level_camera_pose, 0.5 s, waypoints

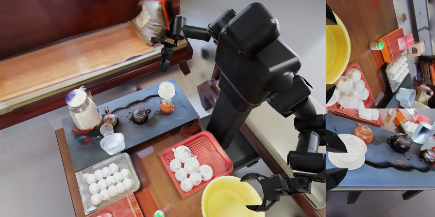R 1 1057 1007, -20 62 -75, -45 63 64, 28. L 321 950 197, -82 57 -2, -1 1 100, 94. Camera 1223, 0 83 55, 100 0 0
R500764502480562425455563564028 L580737299418557498499501600094

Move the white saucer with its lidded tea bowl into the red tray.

R504784496506554416496584554013
